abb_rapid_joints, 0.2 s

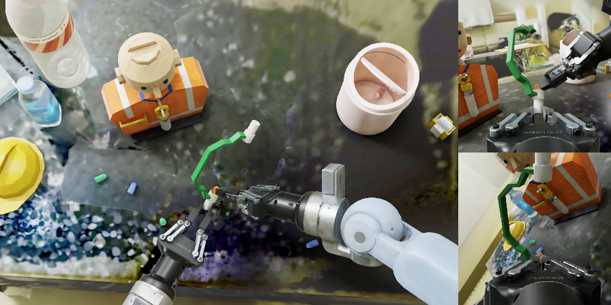R joints -49 43 -15 102 85 -20 -6, 446 -15 113, 47 79 -40, 38 -59 -72, 3. L joints 67 -54 11 -100 -14 -9 -4, 429 6 87, 76 -62 -20, -65 -75 -14, 15. Camera 160 19 1231, 30 -6 -95, -19 -98 0
T_ROB_R: MoveAbsJ [-48.7,42.8,-15.2,101.6,84.6,-19.7,-5.6], vmax, fine, tool0;
T_ROB_R: g_MoveTo 3.1;
T_ROB_L: MoveAbsJ [66.9,-54.3,11.1,-99.9,-13.8,-8.5,-3.7], vmax, fine, tool0;
T_ROB_L: g_MoveTo 14.8;

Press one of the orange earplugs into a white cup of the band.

T_ROB_R: MoveAbsJ [-48.6,42.6,-15.1,101.6,85.1,-20.0,-5.5], vmax, fine, tool0;
T_ROB_R: g_MoveTo 20.2;
T_ROB_L: MoveAbsJ [66.8,-54.3,11.1,-100.0,-13.9,-8.5,-3.7], vmax, fine, tool0;
T_ROB_L: g_MoveTo 0.0;
